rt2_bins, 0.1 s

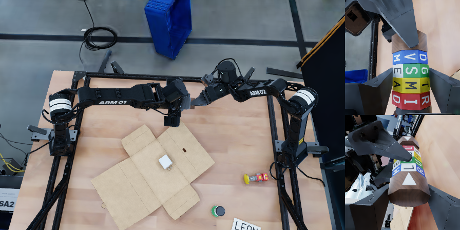R 194 -60 113, -43 89 -16, 34 -1 -94, 46. L 193 -17 117, 35 -51 -79, -91 1 -41, 44. Camera -224 7 992, 38 1 -92, 5 -100 1

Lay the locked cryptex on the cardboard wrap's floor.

0 128 128 128 128 128 128 234 128 128 128 128 128 128 255
